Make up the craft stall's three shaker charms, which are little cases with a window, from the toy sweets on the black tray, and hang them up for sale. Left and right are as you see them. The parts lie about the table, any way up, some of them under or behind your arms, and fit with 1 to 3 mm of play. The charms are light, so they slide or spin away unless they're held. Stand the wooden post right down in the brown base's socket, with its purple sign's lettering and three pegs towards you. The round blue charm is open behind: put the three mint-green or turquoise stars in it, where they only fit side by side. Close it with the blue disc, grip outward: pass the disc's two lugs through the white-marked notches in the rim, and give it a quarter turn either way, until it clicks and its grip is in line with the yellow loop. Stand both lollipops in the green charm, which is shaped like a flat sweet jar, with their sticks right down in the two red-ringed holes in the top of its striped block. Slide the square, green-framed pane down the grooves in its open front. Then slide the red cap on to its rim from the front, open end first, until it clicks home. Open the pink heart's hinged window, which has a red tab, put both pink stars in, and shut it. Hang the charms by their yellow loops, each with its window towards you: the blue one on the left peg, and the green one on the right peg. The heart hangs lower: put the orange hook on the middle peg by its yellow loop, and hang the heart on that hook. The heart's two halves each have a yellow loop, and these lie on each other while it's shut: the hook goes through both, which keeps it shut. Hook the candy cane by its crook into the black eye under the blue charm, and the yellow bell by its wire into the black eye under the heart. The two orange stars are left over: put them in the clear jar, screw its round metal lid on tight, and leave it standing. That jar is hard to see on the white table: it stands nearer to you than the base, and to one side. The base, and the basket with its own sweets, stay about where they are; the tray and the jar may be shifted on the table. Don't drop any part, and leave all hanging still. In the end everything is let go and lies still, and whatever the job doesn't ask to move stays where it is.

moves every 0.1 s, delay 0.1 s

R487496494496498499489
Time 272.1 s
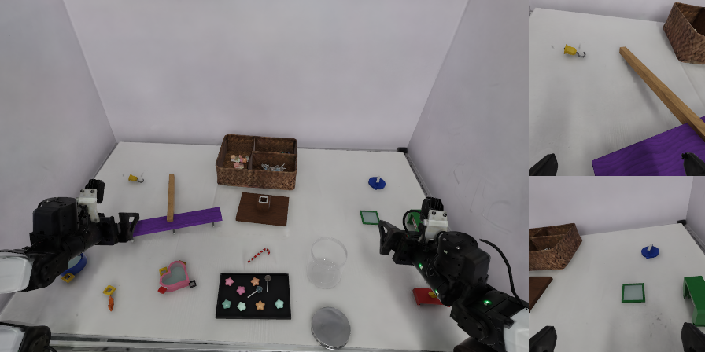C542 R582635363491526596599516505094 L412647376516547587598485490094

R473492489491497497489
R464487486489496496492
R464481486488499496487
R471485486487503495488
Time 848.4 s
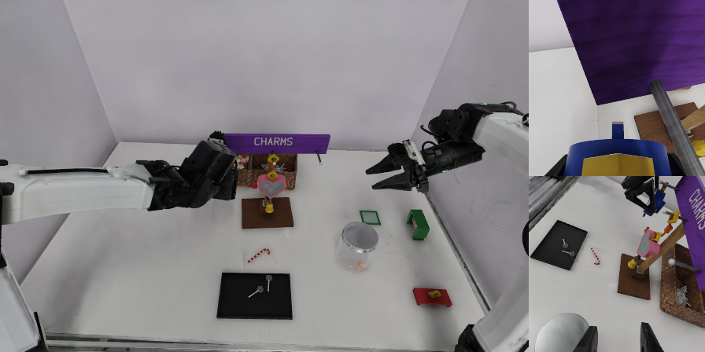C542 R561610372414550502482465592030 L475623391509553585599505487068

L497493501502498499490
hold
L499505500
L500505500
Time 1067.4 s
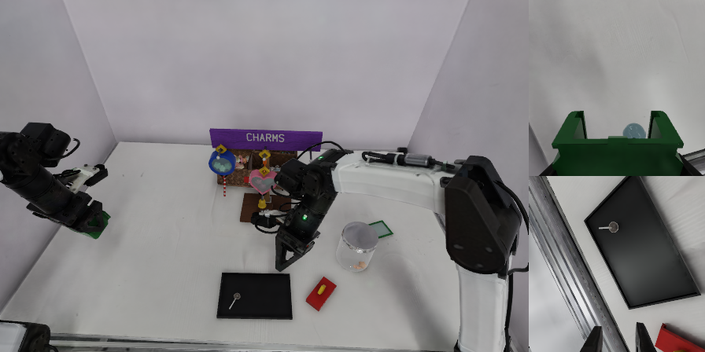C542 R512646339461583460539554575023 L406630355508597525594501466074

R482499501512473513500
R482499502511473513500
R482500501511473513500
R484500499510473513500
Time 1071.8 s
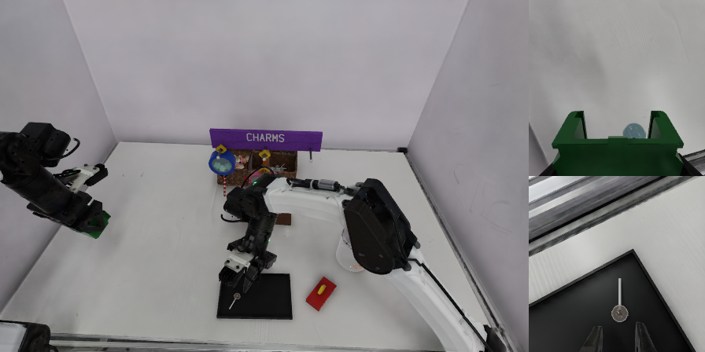C542 R491666337473579446412502547023 L406630355508596525594501466074

R498511495
R499510496
R498509496
R498510496
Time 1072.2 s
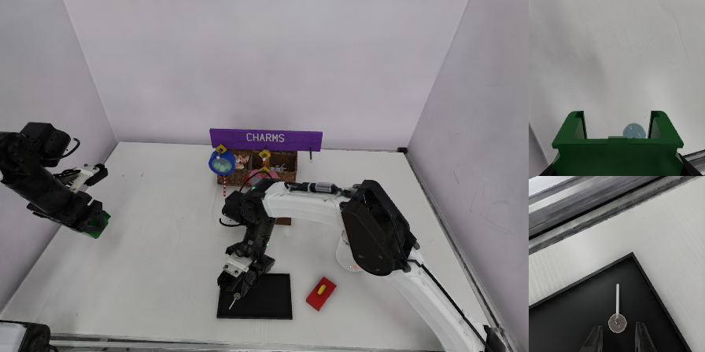C542 R489668336472579446412500547023 L406630355508596525594501466074

R499512495
R500513494
R501512495
R502510496
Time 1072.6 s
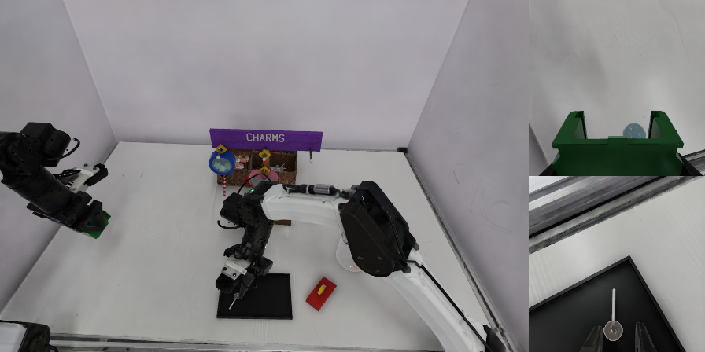C542 R489669335471579446412500547023 L406630355508596525594501466074

R502508498
R503508498
R503507497
R503507497
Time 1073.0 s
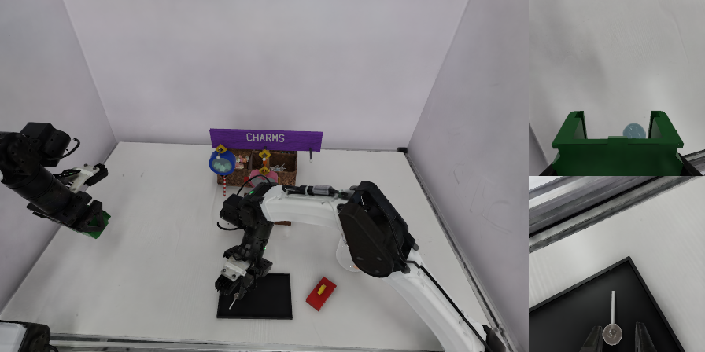C542 R488670335471579446412500547023 L406630355508596525594501466074

R503506498
R501503499
R501502500
R502502500
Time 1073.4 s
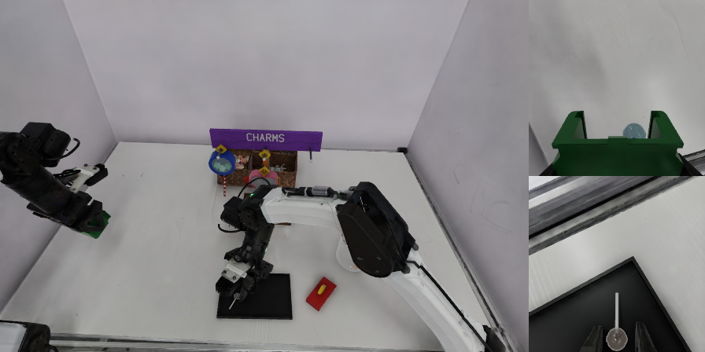C542 R489671334471579445412501548023 L406630355508596525594501466074

R502502500
R502502501
R502502501
R502502501
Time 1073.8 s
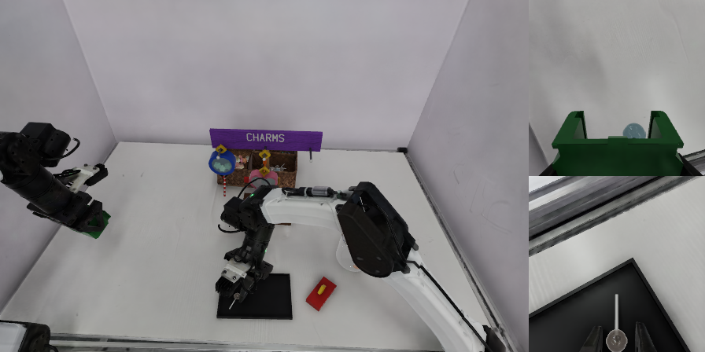C542 R489671334471578445412501548023 L406630355508596525594501466074

R502501501
R502502501
R502502501
R502501501501500499487
R502501501501500499487
R502501501501500499492
R501501502
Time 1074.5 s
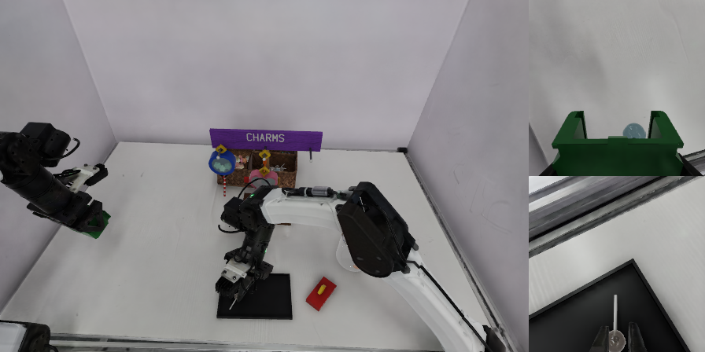C542 R489671333471578445412501548013 L406630355508596525594501466074

R501501502
R501501501
R501486501
R501471501
R501471501
R500472501
R496473501
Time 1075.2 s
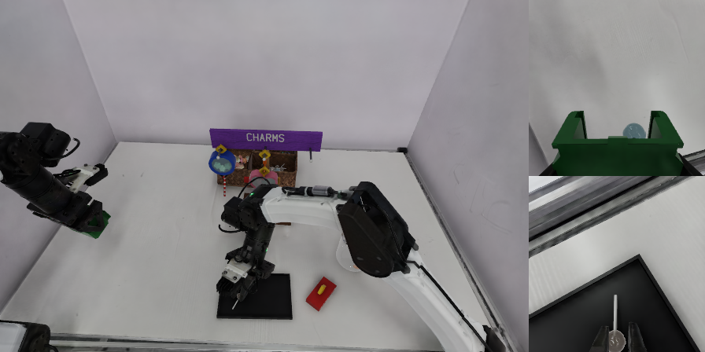C542 R491670334475580445412505548013 L406630355508596525594501466074

R493474502501500504500
R492474502501500505500
R491475502501500506500
R493480500500500505500
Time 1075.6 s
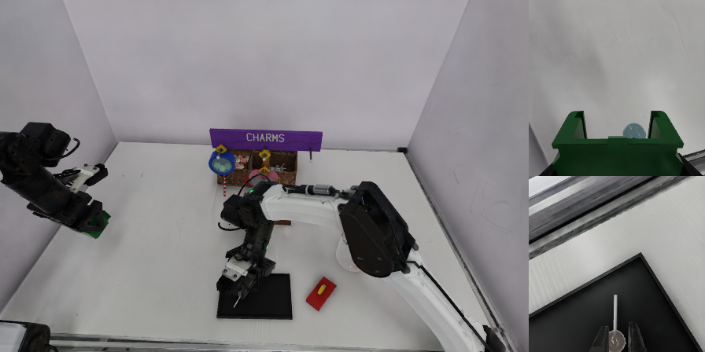C542 R491668334475581446412505548013 L406630355508596525594501466074

R494486499499500504500
R496493498499500503500
R497499497
R499501497
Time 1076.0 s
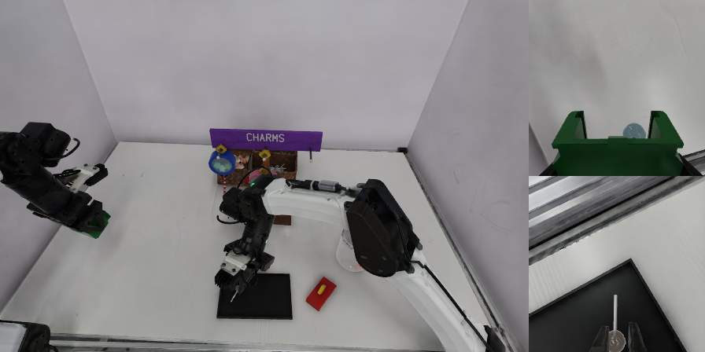C542 R489664335473580447412502548013 L406630355508596525594501466074

R499501498
R500502499
R500502499
R500503500
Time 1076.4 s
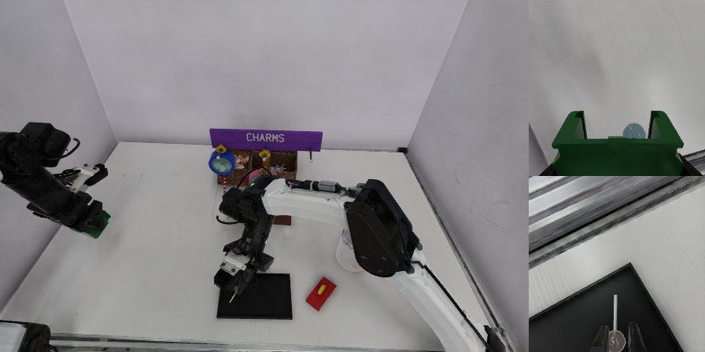C542 R489663334472580446412502548013 L406630355508596525594501466074

R501502500
R501502500
hold
hold
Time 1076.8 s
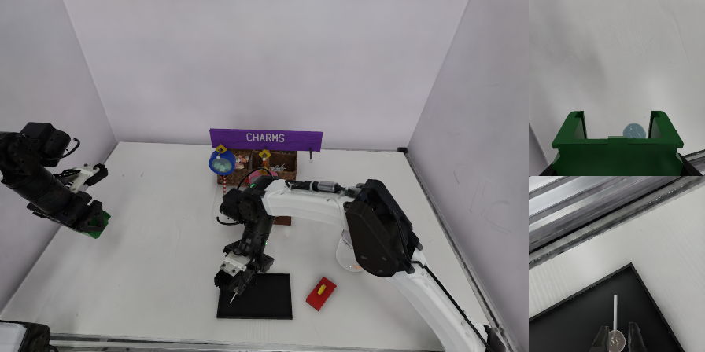C542 R489664334472579446412502548013 L406630355508596525594501466074

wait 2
R505496503498508496500
R510493507496515493500
R513490508494521490500
R512487510493524490500
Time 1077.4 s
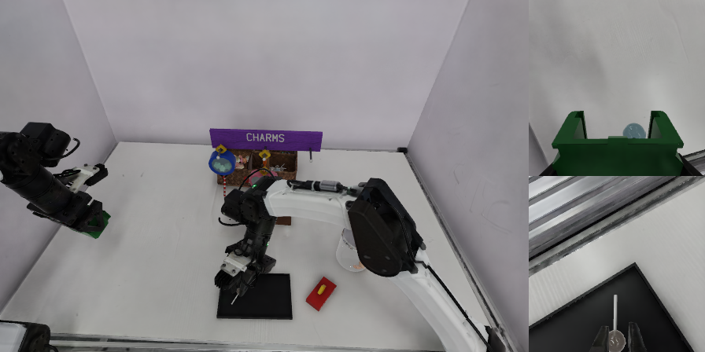C542 R491663333472579446415506553013 L406630355508596525594501466074

R513488512493526489500
R513490512492527489500
R512491511492527488500
R512491511491527488500
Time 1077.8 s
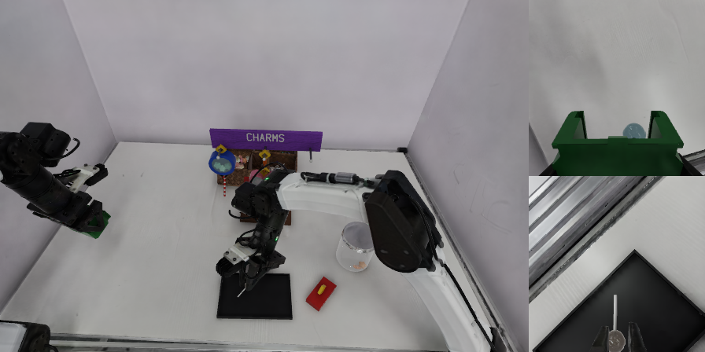C542 R496658335468579448433520571013 L406630355508596525594501466074

R512491511491527488500
R513491511491527489500
R513491511491527489500
R512491511491527489500
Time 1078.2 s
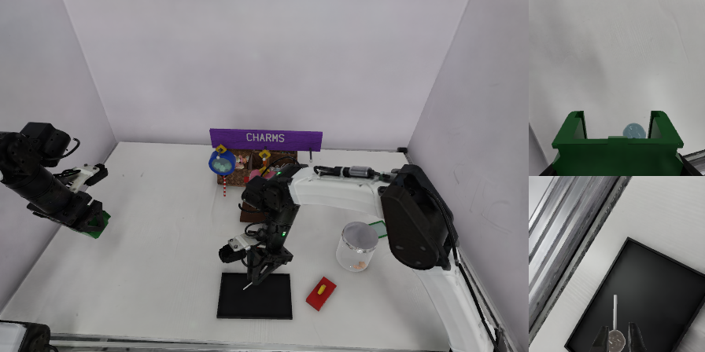C542 R500655336465579450455532583013 L406630355508596525594501466074

R511491511490527489500
R512492511490527489500
R513492511489527489500
R513492511489527489500
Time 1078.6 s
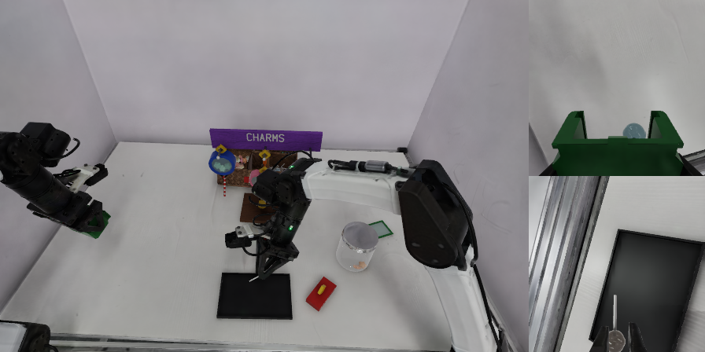C542 R503651338462579453480543588013 L406630355508596525594501466074

R512491511490527490500
R512491510489527490500
R512491510489527490500
R512491511489527490500
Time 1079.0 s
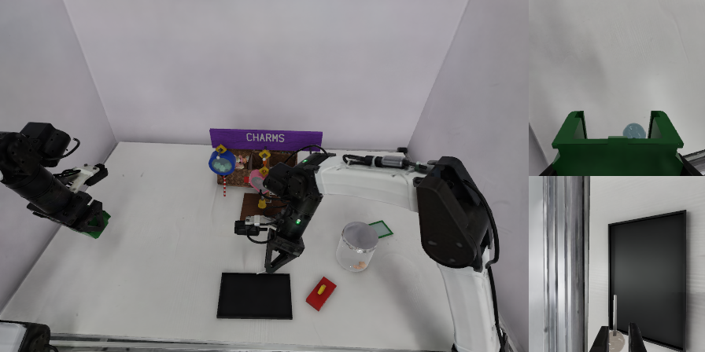C542 R507647340458579455506552585013 L406630355508596525594501466074

R513493511489527490500
R513493511489527490500
R513493511489527491500
R512493511488527491500
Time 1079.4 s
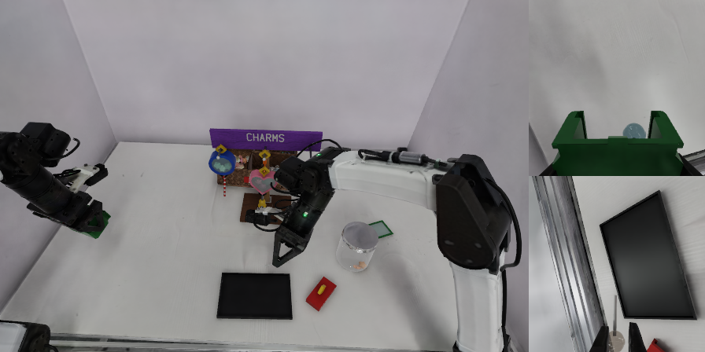C542 R511643341455579458531558575013 L406630355508596525594501466074

R509497510491520493500
R508497510492518494500
R508499508492516494500
R509498508492516494500
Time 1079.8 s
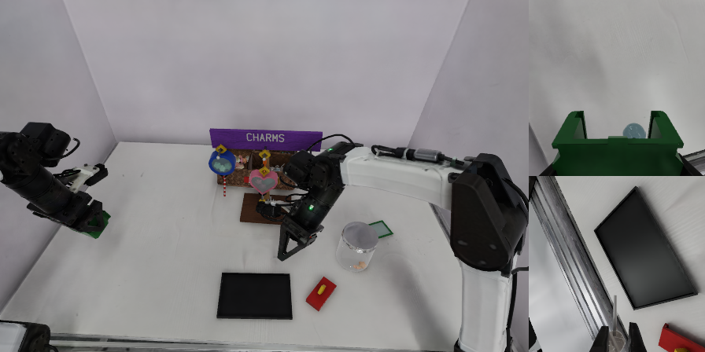C542 R514641343453579460546561565013 L406630355508596525594501466074

R507499507494513496500
R507499507494512496500
R507500506494512495500
R507499507494513495500
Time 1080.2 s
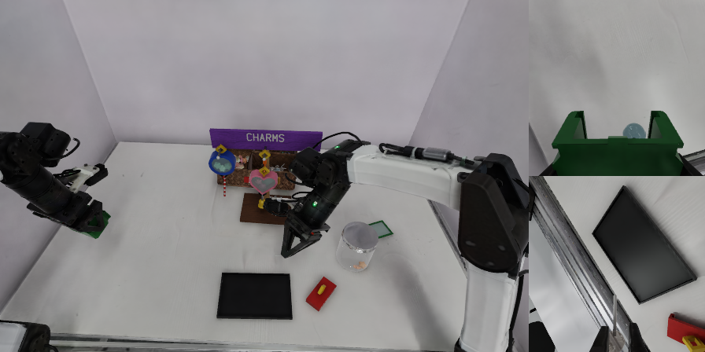C542 R515639344451578462556562555013 L406630355508596525594501466074

R508499507493513495500
R507500506495510496500
R506502506496507497500
R504505504497504497500
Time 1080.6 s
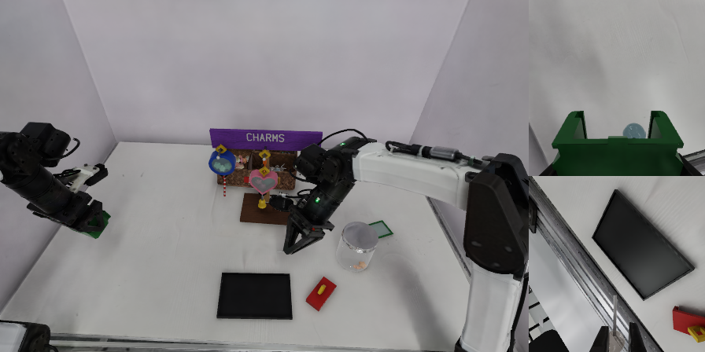C542 R517638345449578464563563546013 L406630355508596525594501466074

R504506504498503498500
R504506504499502498500
R503505504
R502504504
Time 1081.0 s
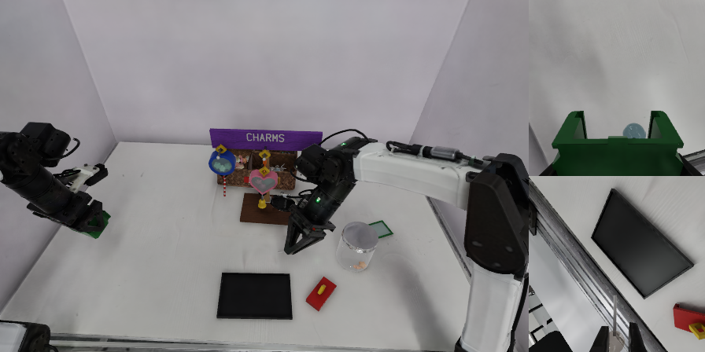C542 R517638345449578463564563544013 L406630355508596525594501466074

R501504503
R501503502
R500504502
R500503502
R500503501
R500503501
R500503501
R500503501
R500503501
R500503501
R500503501
R500502501
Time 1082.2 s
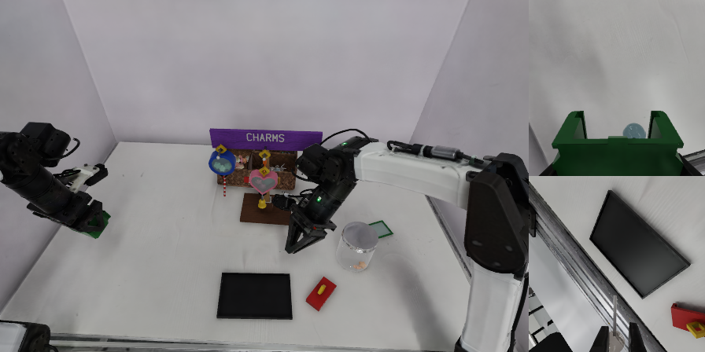C542 R518638345450578464565562544013 L406630355508596525594501466074

hold
hold
hold
hold
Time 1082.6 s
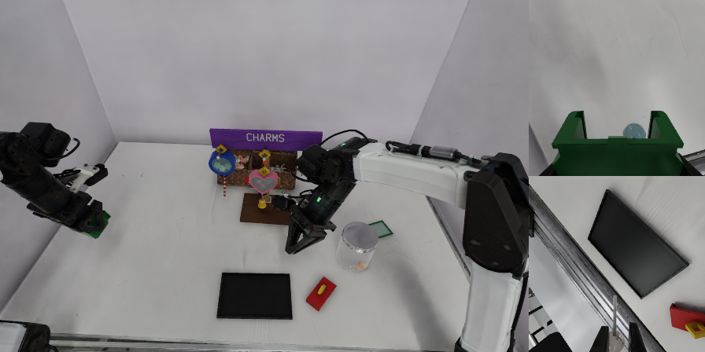C542 R518639345450579464565562544013 L406630355508596525594501466074

R504496502496507498500
R508493504493514496500
R512489505490520494500
R514486504488523494500
R514484501489522494500 L515501499502503497500
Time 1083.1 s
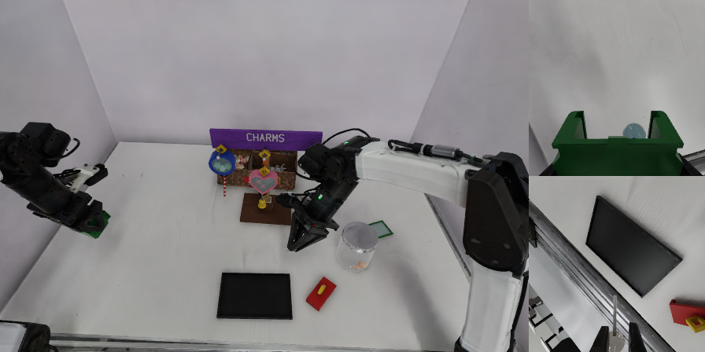C542 R520639348449579465574561529013 L406630355508596525594501466074

R513481498490520495500 L530501499505506494500
R512480497491519496500 L543502499507508491500
R512481497491518496500 L551503498508508488500
R513483497490518496500 L551505497507507487500
